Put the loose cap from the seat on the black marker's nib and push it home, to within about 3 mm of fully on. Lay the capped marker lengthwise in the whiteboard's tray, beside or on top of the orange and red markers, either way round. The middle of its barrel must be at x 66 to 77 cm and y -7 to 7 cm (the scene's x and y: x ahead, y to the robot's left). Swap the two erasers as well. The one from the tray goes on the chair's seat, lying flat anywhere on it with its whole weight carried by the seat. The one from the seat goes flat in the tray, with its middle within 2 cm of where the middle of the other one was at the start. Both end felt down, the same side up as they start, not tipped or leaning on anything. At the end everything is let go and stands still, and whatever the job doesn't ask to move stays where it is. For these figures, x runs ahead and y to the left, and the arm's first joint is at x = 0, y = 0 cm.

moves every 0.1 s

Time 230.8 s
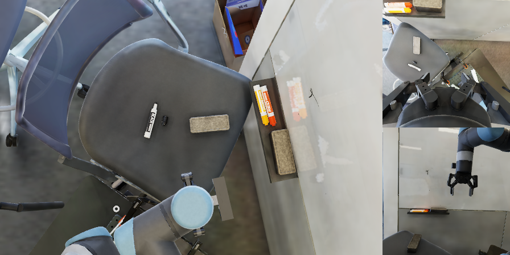C582 R498780243501600499521499402085

R497505504500498500500
R495510509501495500500
R488522520502489499500
R482531527503485499500
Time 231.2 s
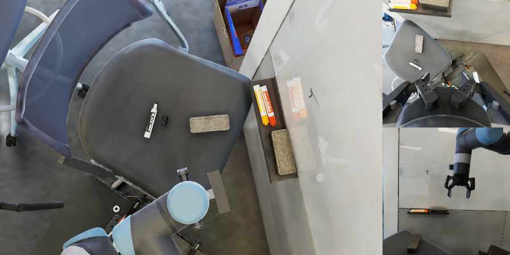C582 R496784248502600501529501404085

R475542536503480498486
R473547540503477498486
R471551544504475498489
R471551543504475498500
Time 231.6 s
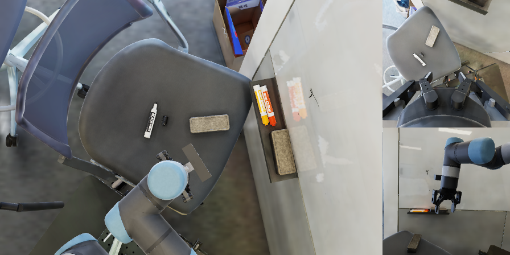C582 R487800263504600507555504417072

R470551543503476497487
R470551542503476497486
R470551542503476496489
R471551542503476496500
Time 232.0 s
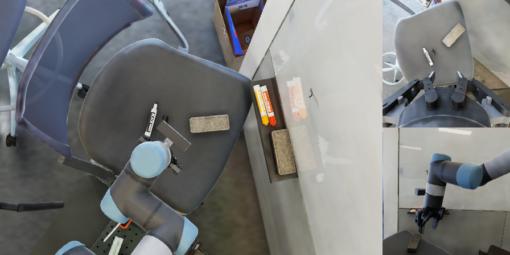C582 R479816278506599513575504435058

R470551542502476495490
R471551542502476495490
R473549537502478495492
R475548533502480496500
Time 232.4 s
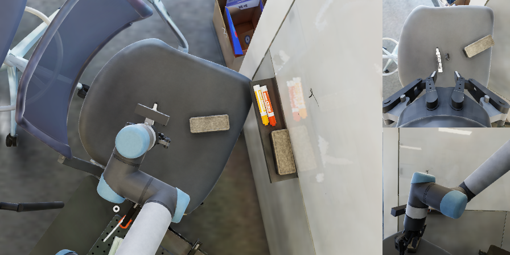C582 R468835296508598519593500463048

R482540523501485497500
R487533516500490498500
R494520506500495499500
R496513502
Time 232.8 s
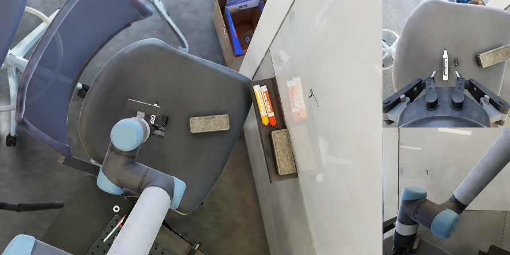C582 R464846302508597522597497474049

R498506499
R499504498
R499502498
R499502498
R499502498
R499502498
R499502498
hold
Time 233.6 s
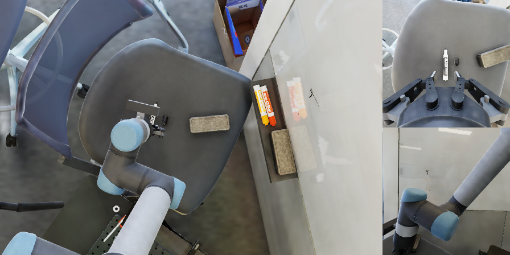C582 R464847301508597522597498475049

hold
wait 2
R500504500
R500507500
R500514500
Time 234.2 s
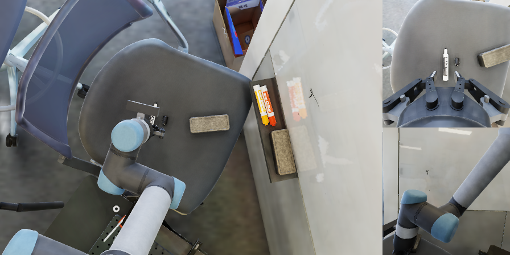C582 R464848301508597521597498475049

R500518500
R500523500500500500490
R501523500500500500490
R500519500500500500491
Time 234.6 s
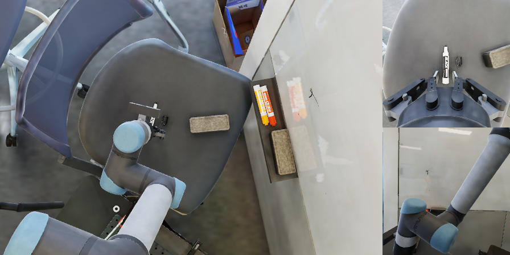C582 R464856301508597521597498475039

R500514500
R500508500
R501505500
R501502500500500500462
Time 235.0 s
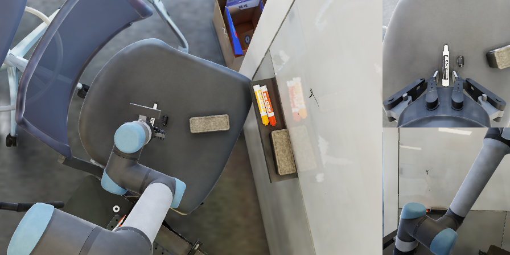C582 R464860302508597521597498475037

R500502500500500500462
R500501500500500500465
R501501500500500500479
R501500500500500500483
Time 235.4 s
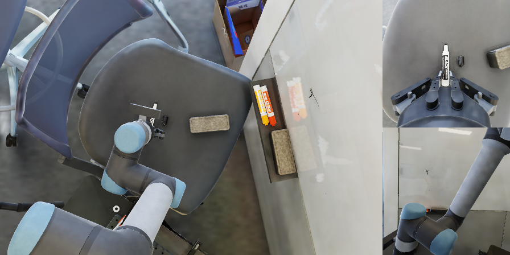C582 R464860302508597522597498475018

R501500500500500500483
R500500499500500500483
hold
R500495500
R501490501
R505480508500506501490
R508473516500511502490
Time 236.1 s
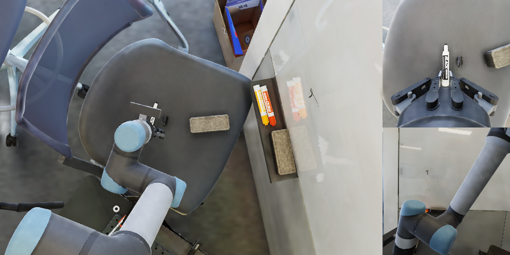C582 R464856303508598520596498471018

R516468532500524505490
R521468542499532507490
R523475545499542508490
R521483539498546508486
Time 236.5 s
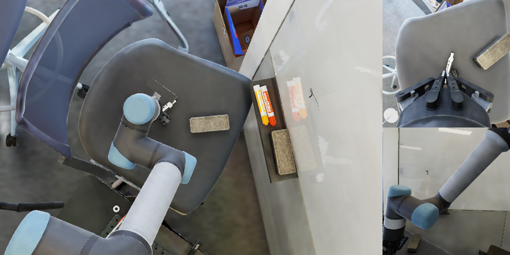C582 R471846316507599516575505434003

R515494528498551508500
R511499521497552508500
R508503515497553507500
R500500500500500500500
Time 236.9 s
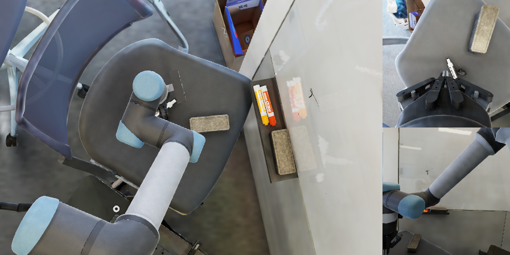C582 R475846323505600508522507403001

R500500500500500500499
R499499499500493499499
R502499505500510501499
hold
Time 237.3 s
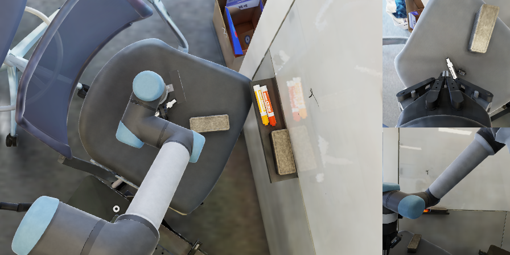C582 R475846323505600508525507403001

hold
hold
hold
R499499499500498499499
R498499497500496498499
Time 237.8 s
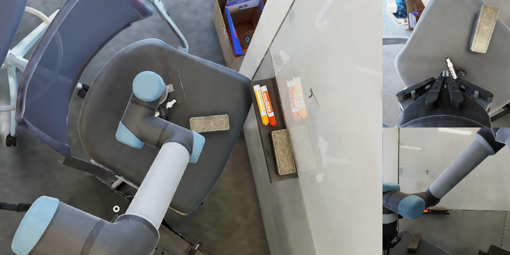C582 R475846323506599508526507404001

R496500492501491495514
R493500489501488493514
R490501484501484491527
R489501482501482489516
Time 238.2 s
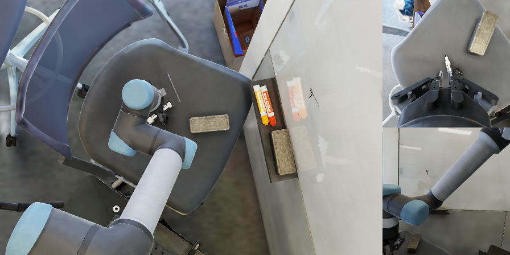C582 R473847318513599511542504409023

R489501481501481489523
R489500483500482489511
R491500487499486492509
R493500490500489493500
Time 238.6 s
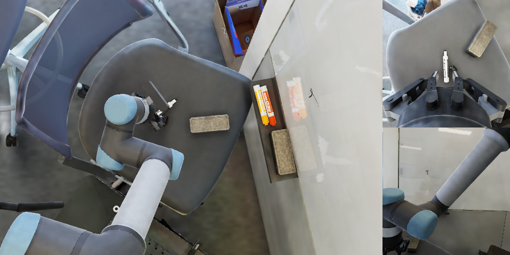C582 R469847313523596514560498420040

R496499495500494497500
R498499497500497498500
hold
hold
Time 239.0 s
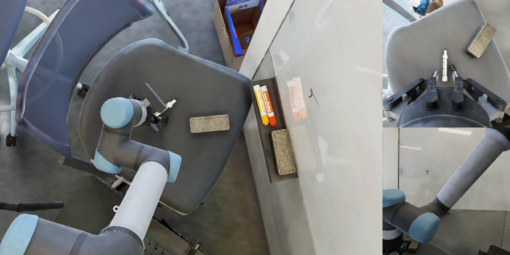C582 R469848311524596515563496422041

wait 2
R498503500
R498507499
R497515498500500500492
R497521498500500501492
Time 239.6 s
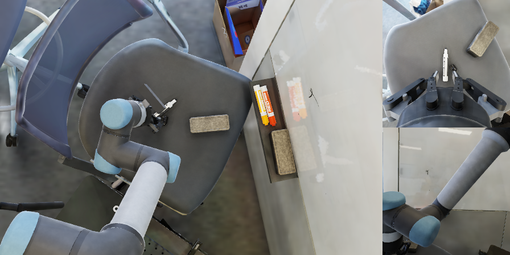C582 R468849311525596515563496422039

R497525498500500501493
R499525499
R501520500
R502515501
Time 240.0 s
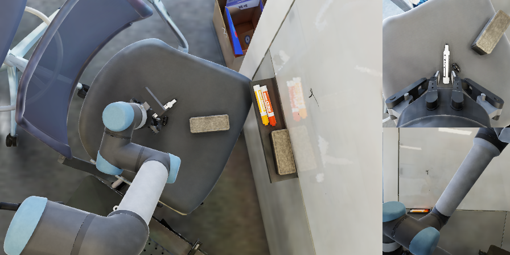C582 R468858311524596516563497422033

R502508500500500500492
R503505500500500500492
R502503500500500500469
R502503500499501500476
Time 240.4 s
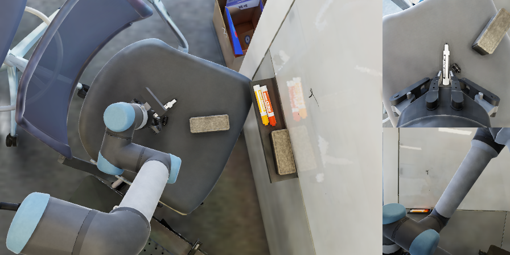C582 R468859311524596516563497423019

R501502500499501500479
R501502500500500500484
R501502500500500500484
R501502500500500500484
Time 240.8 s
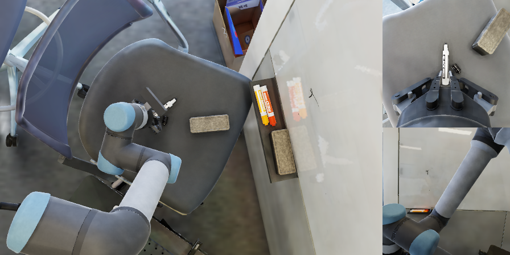C582 R468859312524596516563497422017

hold
hold
hold
R500500500500500500514
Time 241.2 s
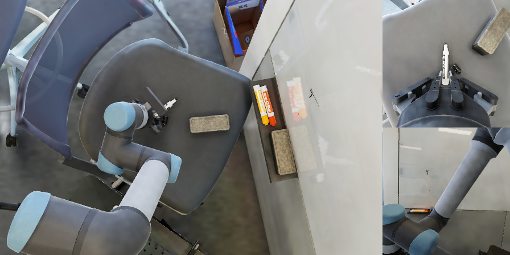C582 R468859312524596515563497422017

R500499500500500500510
R500500500500500500510
R500501500
hold
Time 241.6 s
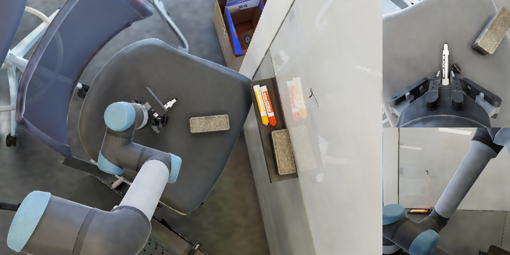C582 R468860312524596515563497422027

hold
R500500500
R500501500
R500500500500500500473
R500500500500500500473
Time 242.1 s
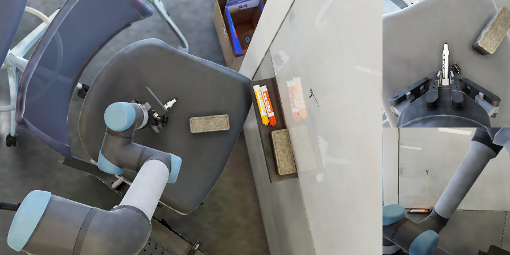C582 R468860312524596515563497422020

R500499500500500500477
R500499500500500500484
R500499500500500500484
R500499500500500500484
R500495501
R500490501
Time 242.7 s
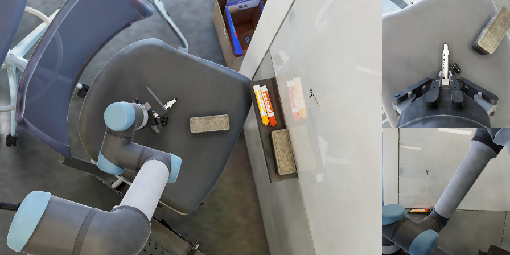C582 R468859311524596515563496422017

R503480506501504501490
R506474511501508502490
R512469523502518504490
R516469530503525506490
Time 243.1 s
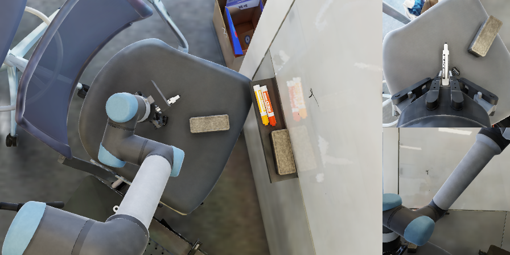C582 R471851316523597513551499414017

R518475533504534507490
R517482530504539508490
R513493523503545508490
R509499517503548509490
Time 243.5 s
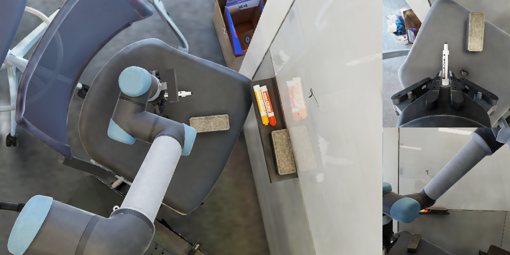C582 R476845325519598508510506401017

R506505513502550508490
R506506512501550507490
R506507511500550506490
R507507511499550505490
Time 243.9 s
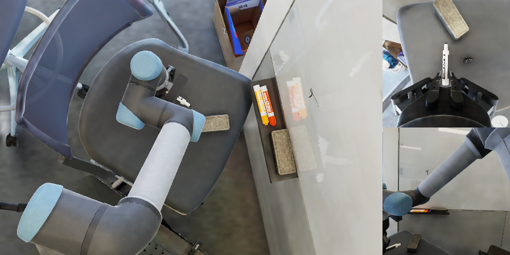C582 R479847330511599499441505419017

R506507511498550504490
R506507512498550503490
R506507511497550502490
R506507511496551502490
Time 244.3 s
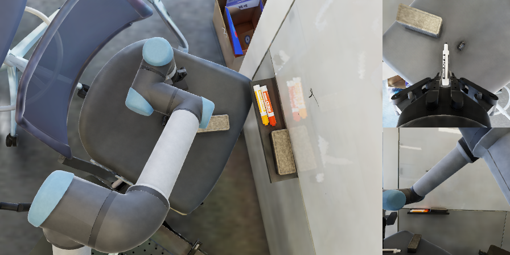C582 R481849334504600491404501471017

R506509510495545501490
R505512509496540500490
R504516506497526500490
R502518504498518500490
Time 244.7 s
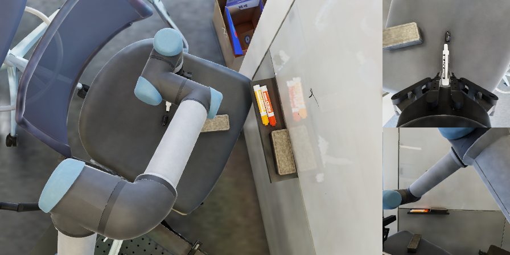C582 R482853337498599486401500516017

R501515502499507500490
R501512502499503500490
R500507501
R500504500
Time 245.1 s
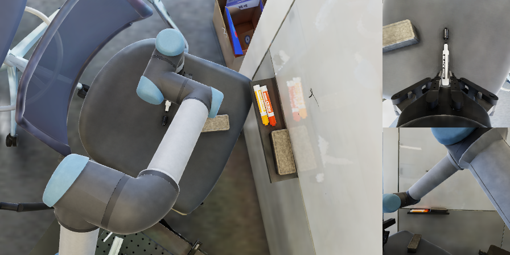C582 R483856337497599485402500520017

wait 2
R500503499
R499504499
R499506497
R498507495
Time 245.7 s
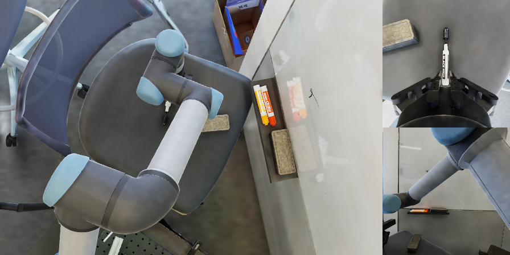C582 R482857337497599485402500520017

R498507493
R498505492499499500490
R498502490
R498501489
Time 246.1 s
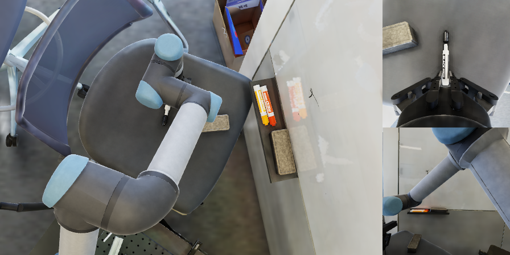C582 R482859334497599484402500520017

R497499489
R498498489
R498497489
R499497489
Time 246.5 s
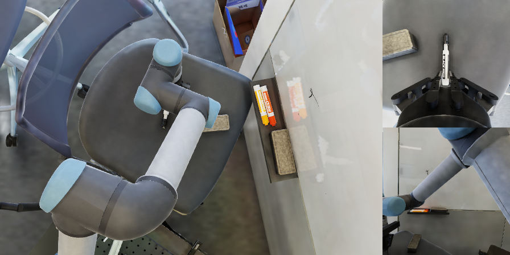C582 R481858330497599484402500520017

R499497492
R500497495
R500498498
R500498499
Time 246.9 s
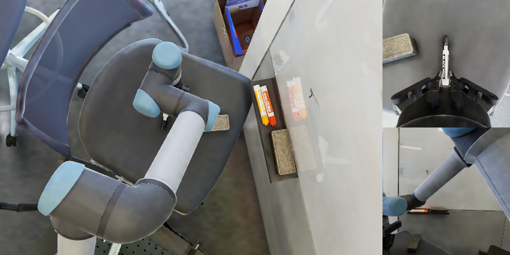C582 R480858328497599484402500520017

hold
R501498500
R501498500
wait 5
R499500499
R499500497
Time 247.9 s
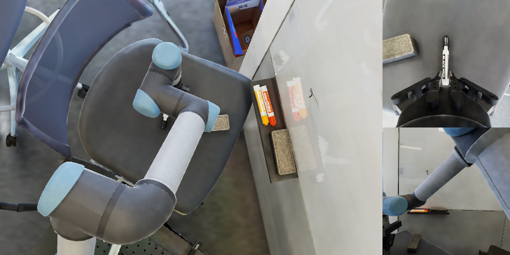C582 R480858328497599484402500520017

R496494495505497499490
R493488494511494499490
R489479492520490498490
R487476492526487498490
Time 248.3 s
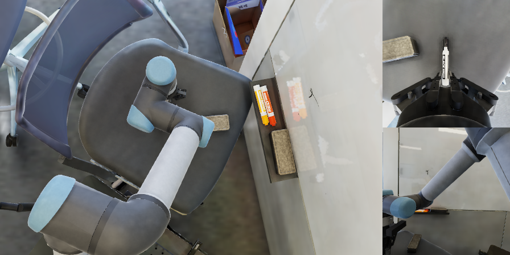C582 R478853325500600501401500511017

R487474489530486498490
R488476487531485499490
R489478483531486501490
R490479481530485502490
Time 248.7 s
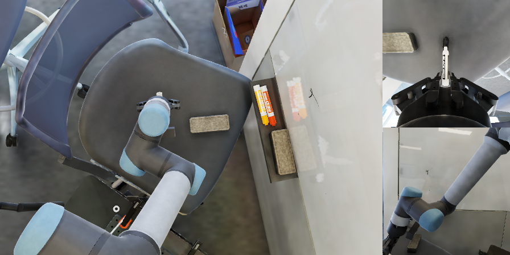C582 R473845321499594535400501494017

R493481478530486504490
R495483476530485505490
R498487476528487506490
R499490477525487506490
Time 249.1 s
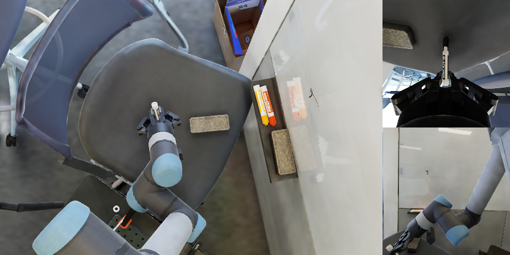C582 R471838311483571569403501475017

R501497484516492505490
R501503489510495503490
R501507495503498502490
R500509496
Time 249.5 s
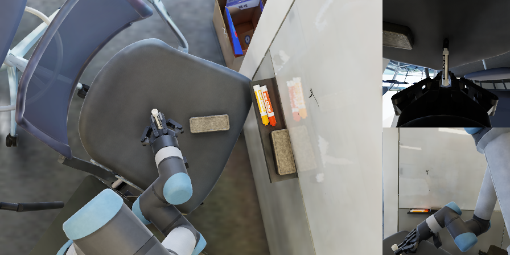C582 R472838307476561576405501469017

R500507498
R500506498
R500503499
R500502500
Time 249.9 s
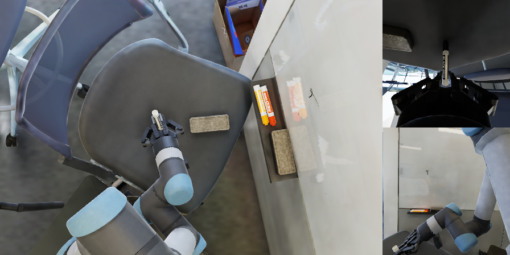C582 R472839307476561576405501468017

R499500501
R499497502
R499496502
R499495503
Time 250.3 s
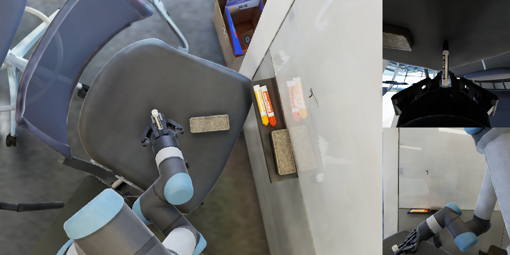C582 R471838307475561575405501468017

R499497502
R500498502
hold
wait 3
R500495500
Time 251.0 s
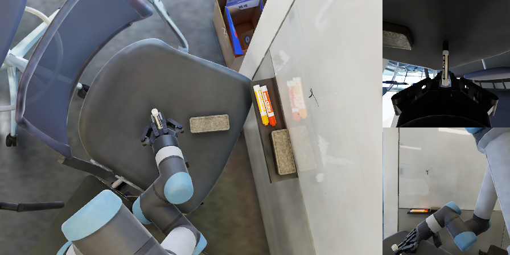C582 R471838308475561575405501468017

R500491500500500499490
R507484500500495492490
R513481500499491485490
R526479500498482473490
